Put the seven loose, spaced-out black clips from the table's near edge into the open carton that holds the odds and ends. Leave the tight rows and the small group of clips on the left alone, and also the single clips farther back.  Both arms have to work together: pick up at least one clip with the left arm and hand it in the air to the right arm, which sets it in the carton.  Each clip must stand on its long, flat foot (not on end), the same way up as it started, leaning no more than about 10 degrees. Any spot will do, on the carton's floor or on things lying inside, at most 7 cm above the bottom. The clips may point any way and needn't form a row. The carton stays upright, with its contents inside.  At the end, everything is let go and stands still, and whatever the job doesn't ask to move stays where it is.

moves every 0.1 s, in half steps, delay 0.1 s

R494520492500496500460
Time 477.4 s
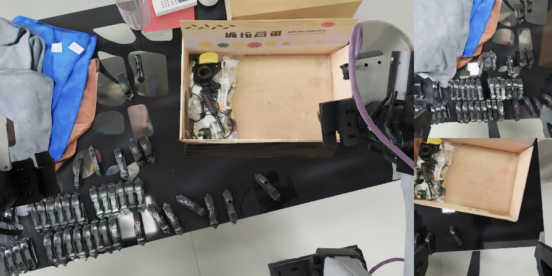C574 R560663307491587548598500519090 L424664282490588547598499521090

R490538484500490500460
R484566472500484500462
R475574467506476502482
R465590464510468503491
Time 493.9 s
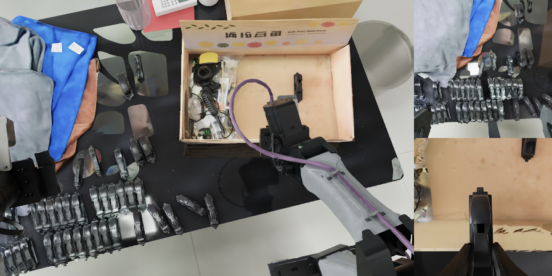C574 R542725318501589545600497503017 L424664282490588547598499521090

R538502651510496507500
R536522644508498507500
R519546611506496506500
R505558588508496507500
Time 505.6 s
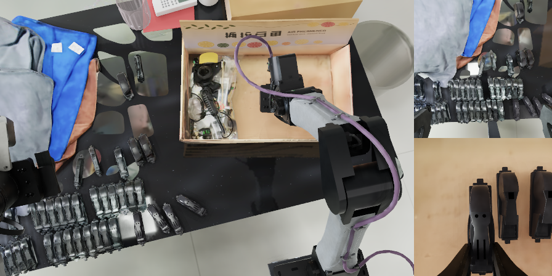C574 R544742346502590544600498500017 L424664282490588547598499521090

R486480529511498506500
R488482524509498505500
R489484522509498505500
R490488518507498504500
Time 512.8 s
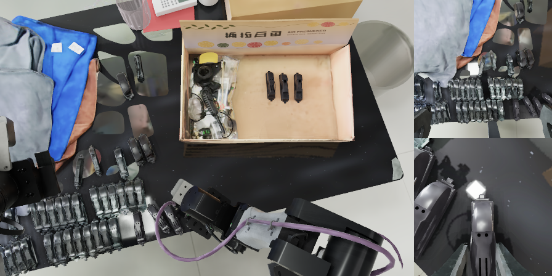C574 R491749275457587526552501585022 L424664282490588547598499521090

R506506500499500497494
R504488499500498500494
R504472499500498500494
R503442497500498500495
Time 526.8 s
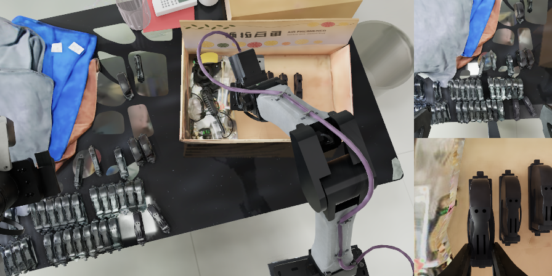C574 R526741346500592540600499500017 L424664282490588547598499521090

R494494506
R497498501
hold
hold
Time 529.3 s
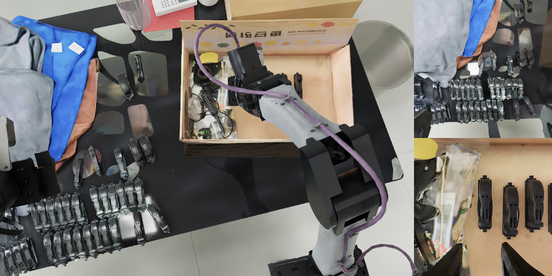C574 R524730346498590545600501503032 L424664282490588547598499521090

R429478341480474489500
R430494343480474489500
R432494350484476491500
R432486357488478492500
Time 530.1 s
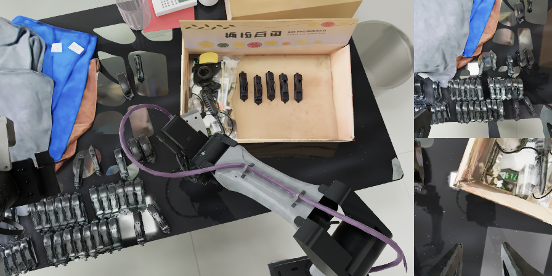C574 R493724299489595528592499540032 L424664282490588547598499521090

R436488364489480494500
R431486367489480494500
R429510381489482496500
R435538389489482494500
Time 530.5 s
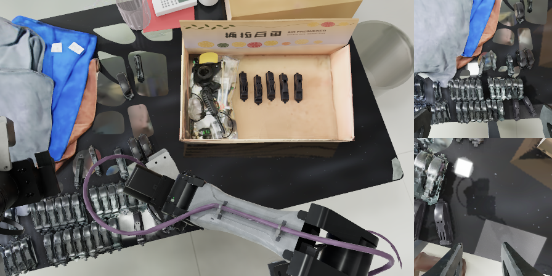C574 R482723280487597523585499553032 L424664282490588547598499521090

R458566421490490493500
R470576450493494496500
R477560480
R483548493
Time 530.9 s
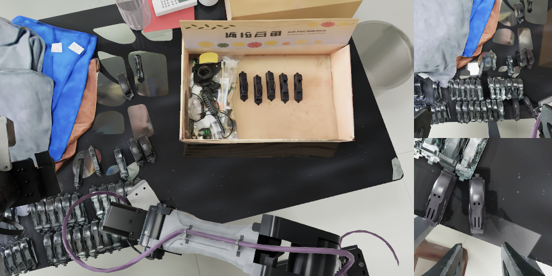C574 R474735265490598516579498562032 L424664282490588547598499521090

R495526496
R499514496
R504504495
R506502494
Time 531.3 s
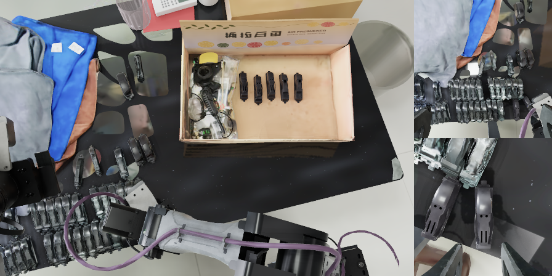C574 R471739265487598516579500562032 L424664282490588547598499521090

R509504492
R511504493
R510504495
R508502494
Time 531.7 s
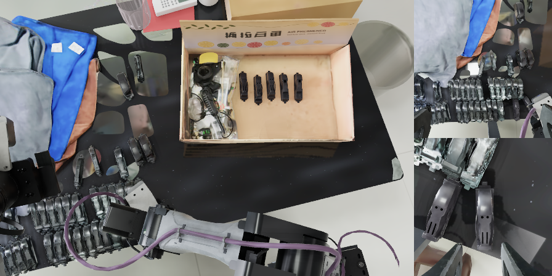C574 R471739265487598516579500561032 L424664282490588547598499521090

R506500496
R506500496
R505500497
R503500497
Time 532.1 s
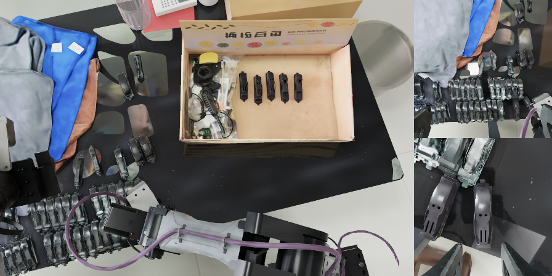C574 R472739265488598516580500560032 L424664282490588547598499521090

hold
hold
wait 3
R499512502 L500500500500500500495
R499524504501500503500 L500500500500500500495
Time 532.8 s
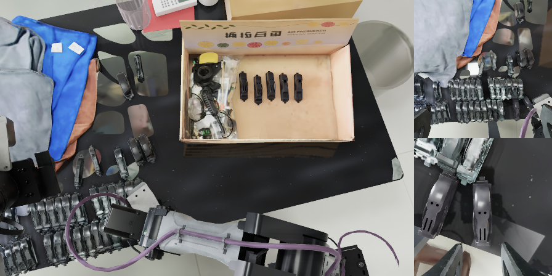C574 R473740265489598516580499561032 L424664282490588547598499521089

R496538505 L500500500500500500494
R492548506 L500500500500500500494
R487546508 L500500500500500500494
R487538508 L500500500500500500494
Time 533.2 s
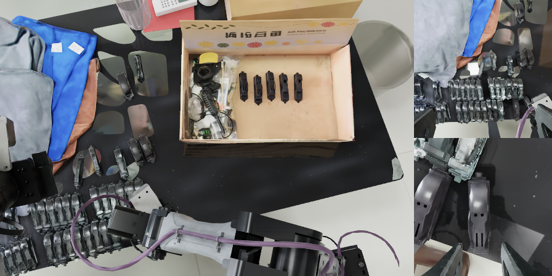C574 R474745264490598515580499561032 L424664282490588547598499521080

R484528510503500505500 L500500500500500500494
R486522510503500505500 L500500500500500500494
R489514509503500505495 L500500500500500500494
R491510508503500503495 L500500500500500500494
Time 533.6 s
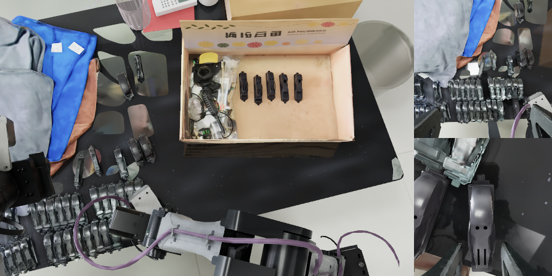C574 R473749265489598516580499561032 L424664282490588547598499521072

R493506508501500503494 L500500500500500500494
R493506508501500503494 L500500500500500500494
R496506507501500503494 L500500500500500500494
R496504507502500501494 L500500500500500500494
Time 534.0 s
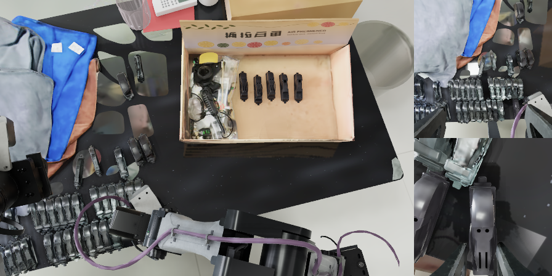C574 R472749265488598516580500561023 L424664282490588547598499521064

R498504506502500501494 L500500500500500500494
R498502506502500501494 L500500500500500500494
R498486506502500501494 L500500500500500500494
R499472504502500501495 L500500500500500500494
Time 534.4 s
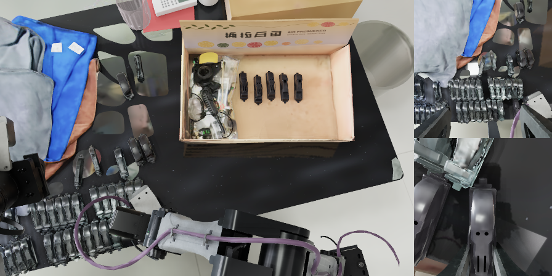C574 R472750265488598516580500561017 L424664282490588547598499521055

R499440502502500501495 L500500500500500500494
R499410502502500501507 L500500500500500500494
R495364503 L500500500500500500494
R492332506502500507500 L500500500500500500494
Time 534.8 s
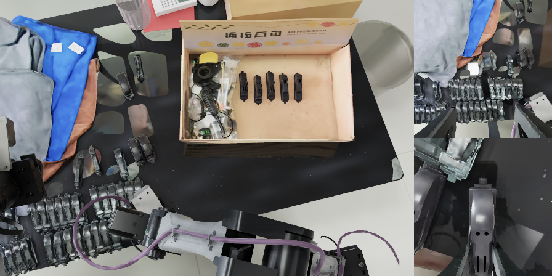C574 R473746264490598515580498561017 L424664282490588547598499521047

R517326524503506505500 L500500500500500500494
R553334538502512501500 L500500500500500500494
R599380565500522494500 L510520495494500498494
R624418586498526493500 L520538490488500498494
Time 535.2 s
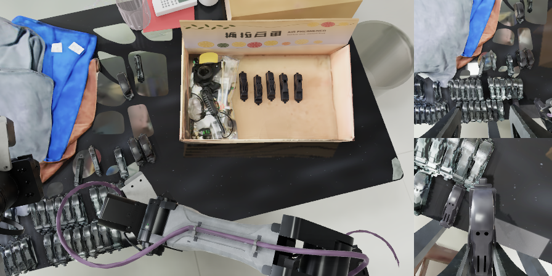C574 R471724267484597517581503559017 L424664282490588547598499521039

R635454596498530493500 L535568482478498495500
R638478594497528495500 L543582476474496496500
R631486588497526497500 L552598470470494495500
R623484590498524499500 L555608467466492495500
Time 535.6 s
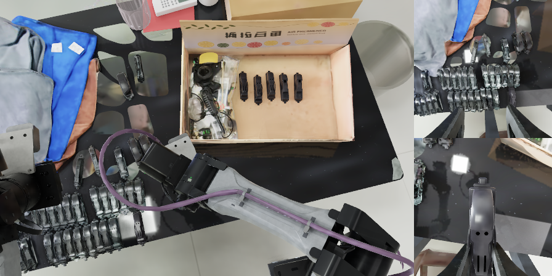C574 R494716287493598519592499540017 L431675279495593535598498519034

R616480592501524503500 L557616466464492495500
R615480593501522504500 L557620466463490497500
R613482593503522505500 L557624468461488496500
R612482595503522505500 L558628470459488495500
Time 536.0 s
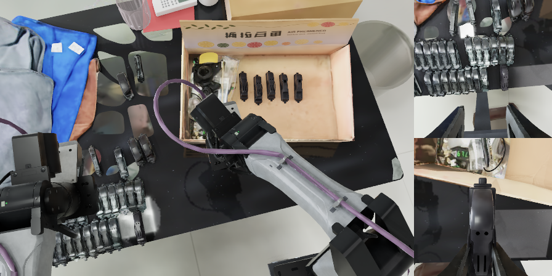C574 R512716301497598519597498524017 L441691274499598518598498518034

R604492596504520506500 L555630471461488496500
R597504604504520506500 L555630471463488497500
R575542595505516504500 L550628476470488497500
R557572585505510504500 L544626480474490496500
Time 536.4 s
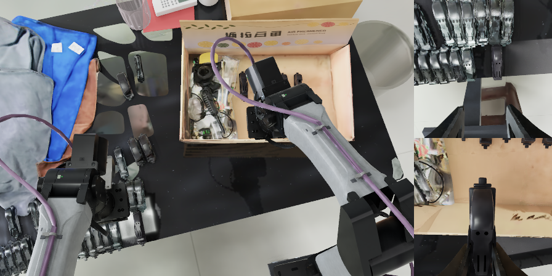C574 R535718318501598518600498504017 L452715268501600493598500519034

R527586561507504504500 L531612489482490496500
R507588544508498507500 L523598495489492496500
R493570529508496507500 L515574500497494497500
R489550528508496507500 L510558501
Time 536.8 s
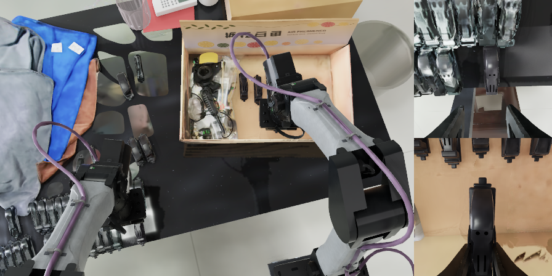C574 R542734326502599516600498499017 L456733266503598483598501522034

R490522526511498506500 L507534498
R492504518509498505500 L506520494
R494496511507500504500 L504510489494496500500
R496494507 L504508482492498499500
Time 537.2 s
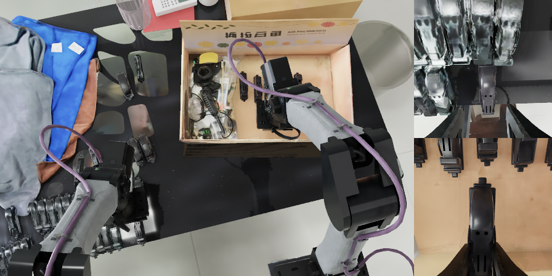C574 R541739328501598519600499500017 L457738269504599486597499523034

R497494503 L503506478489498501500
R497494501 L503506478489498501500
R497494501 L503506478489498501500
R497494501 L500504479492498499500
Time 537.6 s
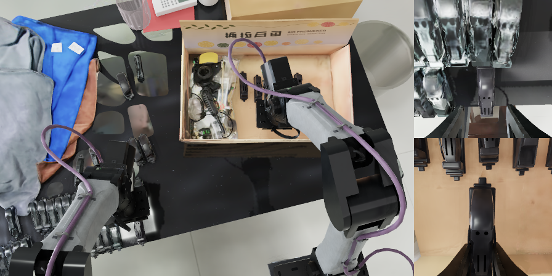C574 R541739329500598520600500500017 L457739269504599486597500523034

R499494502 L499500483494498500500
R499494502 L499498489
R501494503 L499498497
R501494503
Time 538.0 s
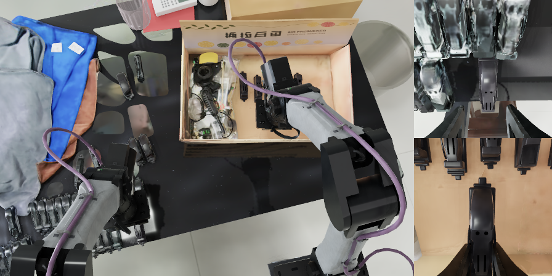C574 R541739328500598520600500500017 L457739266504598482597500524034

R501494503
R499494502
R499494502
R499494502
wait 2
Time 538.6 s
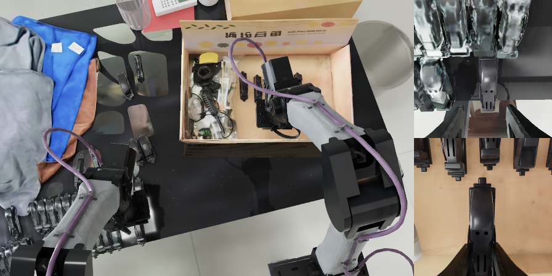C574 R541738329500598520600500500017 L457739266504598482597501524034

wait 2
R500518500499498497500 L503512505502502501500
R501538503 L506524508
R501554504 L505540510502504501500
R501568503 L506552508
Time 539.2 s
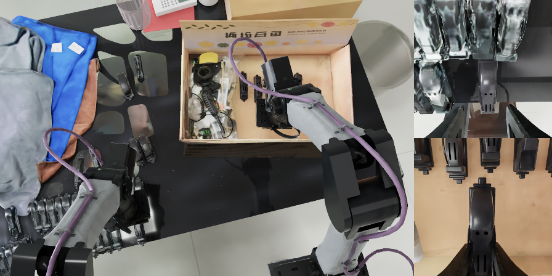C574 R540739330499598522600501500017 L457740266504598482597501524034

R502566501494498498500 L504550506
R503556499494498498500 L503544509
R502538501497498497514 L503534511506502500500
R502528501497498497511 L503528509
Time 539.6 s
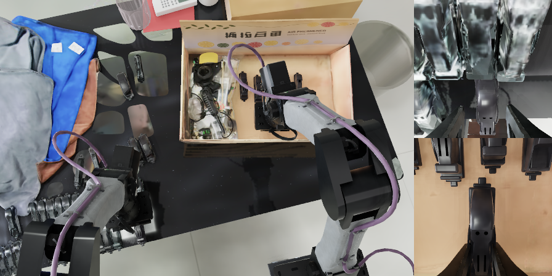C574 R540745330499598521600501501019 L458747266504598481597501523034

R503526497497500497506 L503520505504502499495
R502526492494500498500 L503514505502502501495
R502528492494500498500 L501510503502502501494
R503528490492500498500 L502510501500502500494
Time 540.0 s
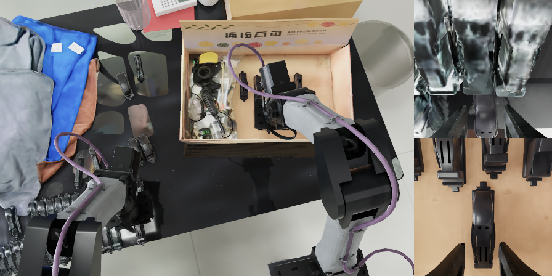C574 R540745331499597522600501501028 L458749267504598483597500523029

R504500489494500498500 L502508501500502500494
R502466488 L503508499500502500494
R502418488 L503506499500502500494
R499378489 L501502498500502500494
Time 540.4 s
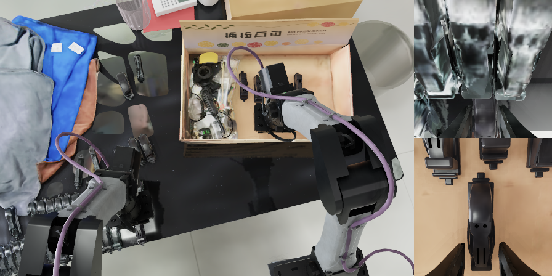C574 R541747329500598518600500501028 L458749267504598483597500523020

R487340481510488503506 L501488496500502500494
R478326470515478507506 L500476494500500500494
R467348439517462512500 L501450492500500500495
R451376417520446517500 L501424492500500500495
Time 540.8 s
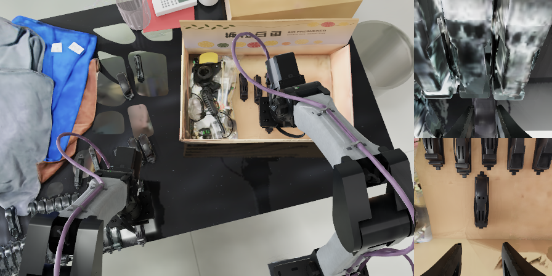C574 R540726327498597525600501505033 L458749267504598482597500523017

R441416403521436519500 L503390497500498500507
R439444401520432521500 L505370504500494500500
R436454410524430522500 L522370517498474499500
R431452419530428524500 L535380522494454500500
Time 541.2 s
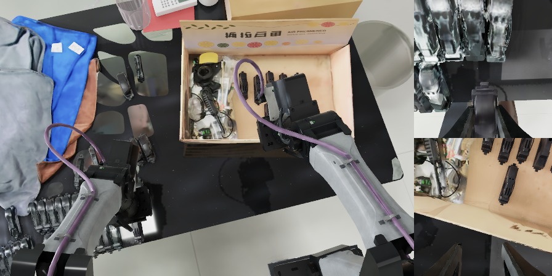C574 R534713312481593532594508533034 L459735269504599486597499524017

R428448424533428527500 L546406525492438499500
R424444428535426528500 L550426527490428499500
R425444426536428531500 L552444529490422499500
R426444424536426531500 L552454534490420499500
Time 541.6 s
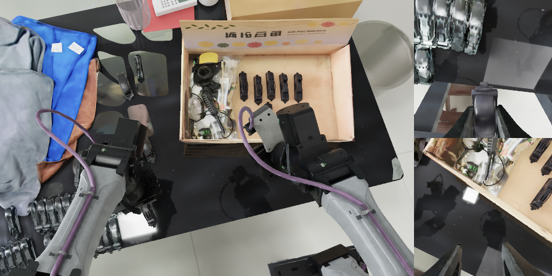C574 R526707299460585534577511563034 L466721277508599488588498547017

R421446420536426531500 L552456540492420499500
R414448422536426531500 L551454544494418498500
R402462439531436527500 L551454546494418498500
R396474456526446523500 L551454544494420498500
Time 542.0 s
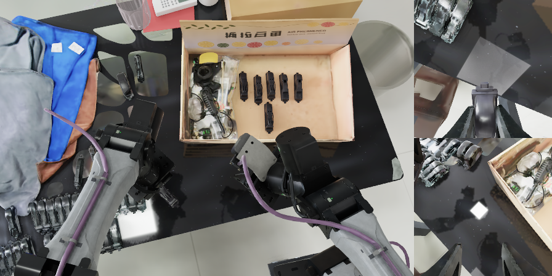C574 R516702287440574529550507586034 L474715284513599490566499575017

R407484483519466519500 L543460537494430498500
R424488503514480515500 L535466530496440501500
R452484512510492514500 L519476514494458500500
R470480514509498511500 L509484505496472501500
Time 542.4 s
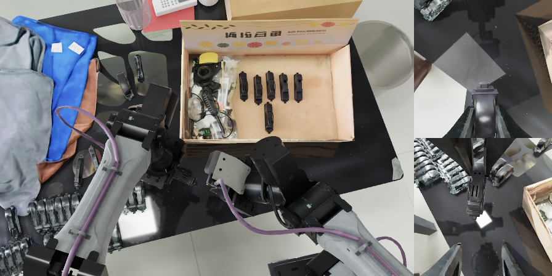C574 R504703283431570520532504595034 L481711291516599494541499591017

R482476509509500511500 L501488498496484501500
R486480504508500509500 L501490498498490499500
R489482503506500508500 L501490498
R491484501504500508500 L500490500
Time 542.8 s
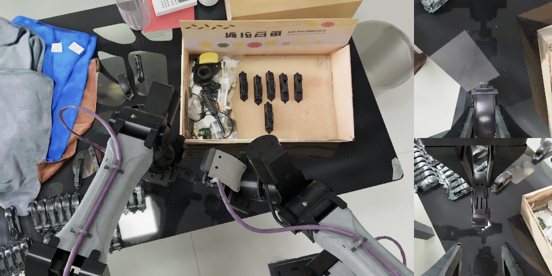C574 R502703284430568522532502595034 L482710291516599494533500594017

R493486502503500505500 L500490500
R496488501 L499490502
R496492499 L499492502
R498494499 L499494502
